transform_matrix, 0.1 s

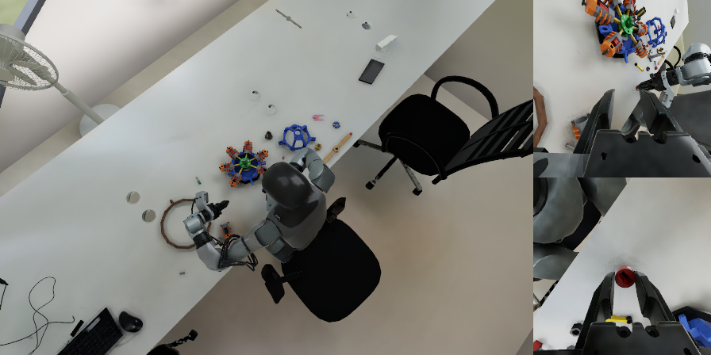R 107 2 36, -16 21 -96, 75 66 2, 25. L 219 171 151, 6 -78 -62, -46 -57 68, 35. Camera -76 196 1235, 23 -20 -95, -68 -74 -1
right matrix: -0.639 0.751 -0.164 0.107 0.720 0.660 0.214 0.002 0.269 0.019 -0.963 0.036; gripper: 0.025
left matrix: 0.886 -0.460 0.057 0.219 -0.247 -0.573 -0.782 0.171 0.392 0.678 -0.621 0.151; gripper: 0.035

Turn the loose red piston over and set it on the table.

right matrix: -0.634 0.751 -0.184 0.103 0.724 0.660 0.200 -0.001 0.271 -0.007 -0.962 0.030; gripper: 0.000
left matrix: 0.886 -0.461 0.057 0.219 -0.247 -0.573 -0.782 0.171 0.393 0.678 -0.621 0.151
